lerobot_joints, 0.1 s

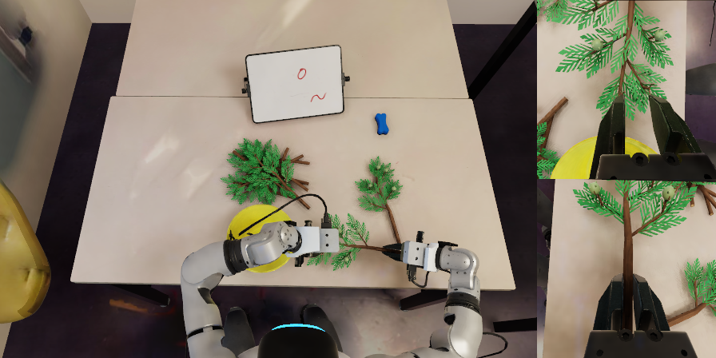R joints -31 -66 28 42 38 -34 81, 282 -229 71, 25 79 -56, 96 -13 25, 9. L joints -83 31 -55 -7 -48 69 -35, 277 -53 114, 14 -51 -85, -99 -3 -14, 22. Camera 59 41 1008, 40 3 -92, 3 -100 -1
{"right_j1.pos": -31.1, "right_j2.pos": -65.5, "right_j3.pos": 28.5, "right_j4.pos": 42.0, "right_j5.pos": 38.4, "right_j6.pos": -33.7, "right_j7.pos": 80.9, "right_grip.pos": 11, "left_j1.pos": -83.0, "left_j2.pos": 31.3, "left_j3.pos": -54.6, "left_j4.pos": -6.7, "left_j5.pos": -48.0, "left_j6.pos": 68.9, "left_j7.pos": -34.5, "left_grip.pos": 27}

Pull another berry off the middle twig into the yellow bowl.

{"right_j1.pos": -31.1, "right_j2.pos": -65.5, "right_j3.pos": 28.5, "right_j4.pos": 42.0, "right_j5.pos": 38.4, "right_j6.pos": -33.7, "right_j7.pos": 80.9, "right_grip.pos": 0, "left_j1.pos": -83.4, "left_j2.pos": 20.1, "left_j3.pos": -50.8, "left_j4.pos": -4.3, "left_j5.pos": -50.5, "left_j6.pos": 77.2, "left_j7.pos": -24.8, "left_grip.pos": 28}
